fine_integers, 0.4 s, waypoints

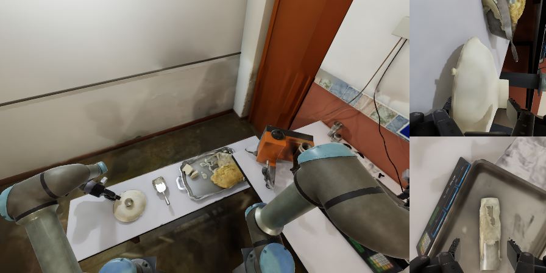R 155 -841 433, 0 0 -100, 73 -69 0, 64. L 426 508 60, -32 -85 -42, -15 -39 91, 70. Camera -48 -41 1173, 65 -3 -76, -7 -100 -2
15490,-84059,43280,-28821,-12442,3,6352,42578,50796,6011,19776,-3611,-2303,6976

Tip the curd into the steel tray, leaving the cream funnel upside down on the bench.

15494,-84056,43271,-28823,-12441,2,6298,43207,52388,4846,20855,-3822,-2135,7006
